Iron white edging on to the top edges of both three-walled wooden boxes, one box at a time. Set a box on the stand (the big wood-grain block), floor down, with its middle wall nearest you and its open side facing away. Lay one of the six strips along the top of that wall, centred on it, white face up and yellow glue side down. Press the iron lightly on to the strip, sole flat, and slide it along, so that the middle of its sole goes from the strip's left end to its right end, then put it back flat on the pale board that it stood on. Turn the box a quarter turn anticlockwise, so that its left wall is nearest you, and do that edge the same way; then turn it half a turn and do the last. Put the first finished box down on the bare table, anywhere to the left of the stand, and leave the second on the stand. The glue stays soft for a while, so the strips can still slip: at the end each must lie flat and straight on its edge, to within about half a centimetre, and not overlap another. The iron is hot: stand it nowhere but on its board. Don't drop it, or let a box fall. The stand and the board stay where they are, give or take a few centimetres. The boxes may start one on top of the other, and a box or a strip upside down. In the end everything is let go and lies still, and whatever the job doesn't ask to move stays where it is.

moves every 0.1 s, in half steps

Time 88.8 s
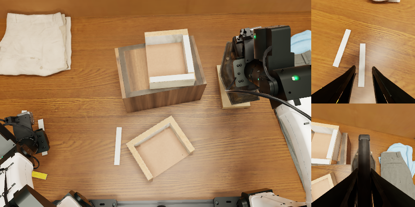C570 R561660336503581558598487512026 L401715302486584553596499527038

R529588521508504529490
R523574531514504529490
R510556537521502529490
R500552535518500528490
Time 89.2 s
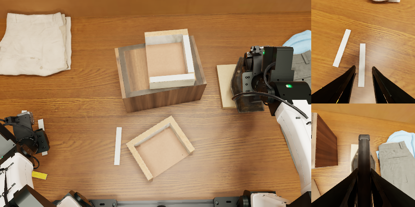C570 R574682337509582556599488502026 L401715302486584553596499527038

R477538529516494529490
R460522526516490529490
R449488527518488528490
R447460534522488527490
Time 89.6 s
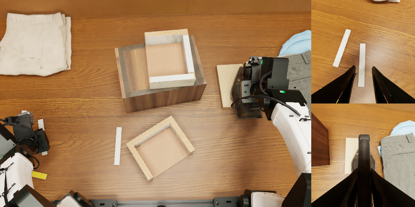C570 R577694336509584553599488502026 L401715302486584553596499527038

R448446535525490528490
R450444537524490526490
R452446534522490527490
R451446532522490527490
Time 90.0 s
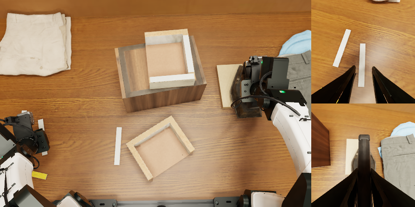C570 R576693337508583555599489502026 L401715302486584553596499527038

R452448530522492525490
R460452526519492522490
R466456520516492518490
R471460516512492513490
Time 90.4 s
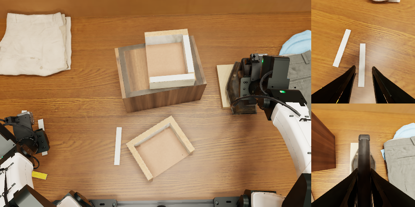C570 R573691339502581558600496502026 L401715302486584553596499527038

R479462514511494509490
R486472510508494506490
R493488504
hold
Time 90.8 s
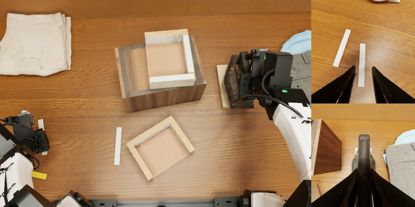C570 R571686341498578562600500504026 L401715302486584553596499527038

R501508498
R501508498
R501508498
R501528498
R501548498
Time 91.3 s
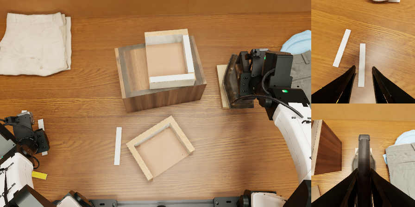C570 R571686342498577564600500504026 L401715302486584553596499527038

R501562496
R501582483489500499490
R501596475483500499490
R501598475481500499490
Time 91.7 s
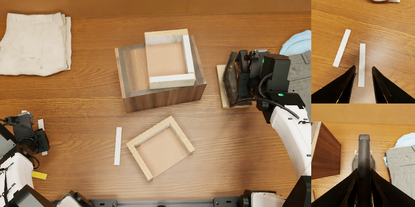C570 R571689343498574567600499504026 L401715302486584553596499527038

R502592479484500500490
R500586479485500500490
R500572479487500499490
R502564477485500500490
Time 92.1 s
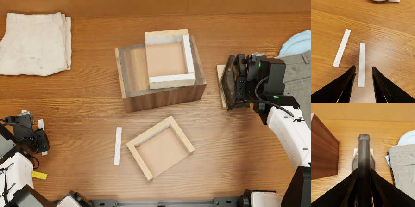C570 R571694344498575566600499504026 L401715302486584553596499527038

R502556477485500500490
R502552479485500500490
R500552479487500499490
R500552479487500499490
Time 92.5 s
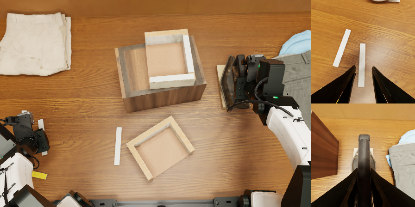C570 R571696343498575566600500504026 L401715302486584553596499527038

R502548479487500499490
R502532485489500499490
R500528485491500498490
R500528485491500498490
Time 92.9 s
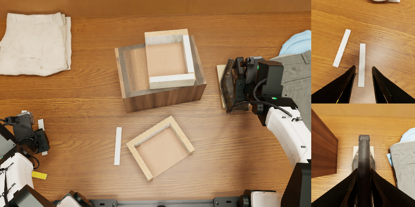C570 R571698343498576565600500504026 L401715302486584553596499527038

R502518491491500498529
R503506495491500498528
R503506495491500498522
R501506498492502500500
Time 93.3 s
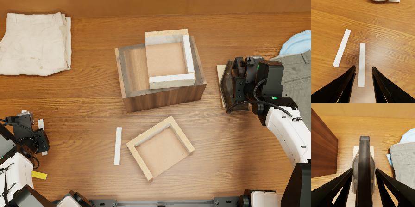C570 R571697343498576565600499505053 L401715302486584553596499527038

R503448503500502500500
R503390510510502499500
R493360496512496499500
R482362474510490499500
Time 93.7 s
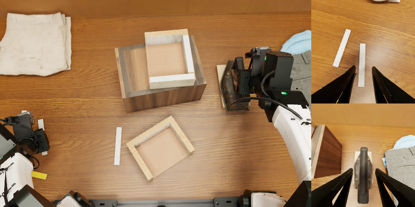C570 R571682343497574568600498506053 L401715302486584553596499527038

R445396476497468497500
R408418491488448493500
R385414503487432491500
R381414506487428491500
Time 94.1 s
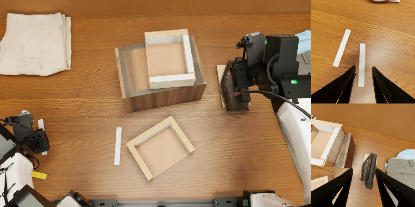C570 R558664341483577562595496531053 L401715302486584553596499527038

R380418503490424493500
R376422502492420494500
R376452495495418495500
R378476493496416499500
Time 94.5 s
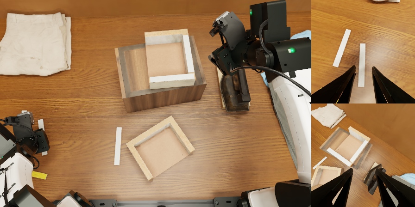C570 R539651342463579549575494566053 L401715302486584553596499527038

R382514485494414500500
R383536483495414504500
R386554478495412505505
R387558474495412505505
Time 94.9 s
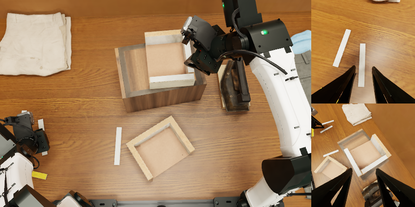C570 R521655342446579529540494591056 L401715302486584553596499527038

R392556472496416507500
R397552473498420509500
R424556467491436507500
R447560465487452504500
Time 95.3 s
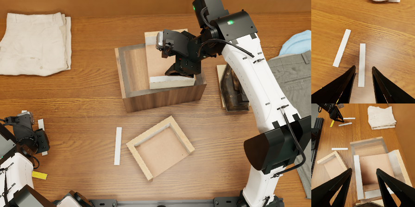C570 R507664340438578506504496600057 L401715302486584553596499527038

R471542471486470502500
R484522480490482503500
R489510484492490502500
R492508486490494501500
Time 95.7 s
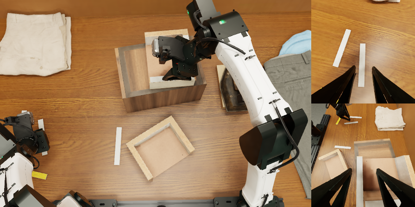C570 R505667338437578500495496600057 L401715302486584553596499527038

R492508486490498501500
R492510486488498501500
R494512487487498499500
R496512493491500498500
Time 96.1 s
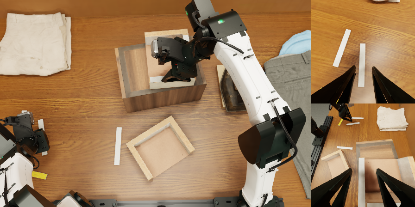C570 R504668337437578496494500600057 L401715302486584553596499527038

R498506499
hold
hold
hold
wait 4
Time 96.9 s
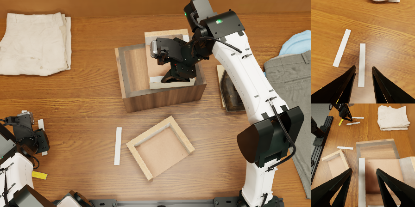C570 R504668337437578495494501600057 L401715302486584553596499527038

R506506492502498501500
R510512485507494502500
R509524489507494504500
R507530494509496504500
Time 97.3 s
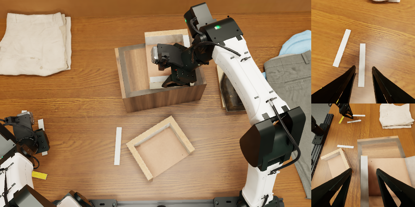C570 R505674335437578495493501600057 L401715302486584553596499527038

R504544499502498501500
R504554501498498499500
R503534503
R503520503
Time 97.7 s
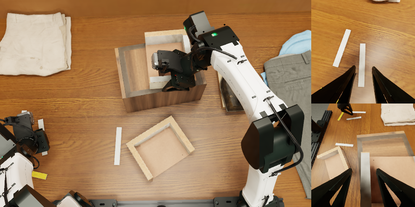C570 R505680335437578494492502600057 L401715302486584553596499527038

R504512505
R503512503
R504510505
R504510505
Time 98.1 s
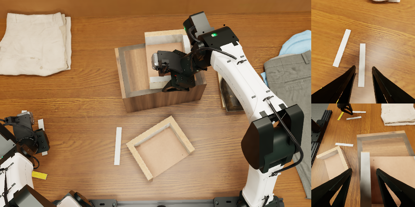C570 R505680335437578494492501600057 L401715302486584553596499527038

R503508503
R501508502
R501508502
R501504502
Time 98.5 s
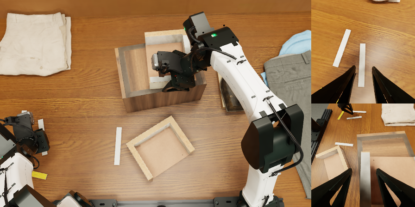C570 R505680335437578494491501600057 L401715302486584553596499527038

R501504502
hold
hold
hold
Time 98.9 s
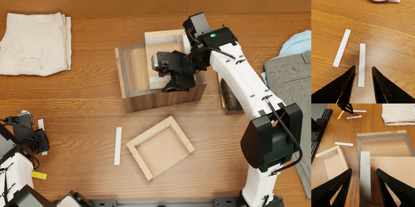C570 R505681335438578493491501600057 L401715302486584553596499527038

hold
hold
R500498500500500500460
R500498500500500500460
R500498500500500500463
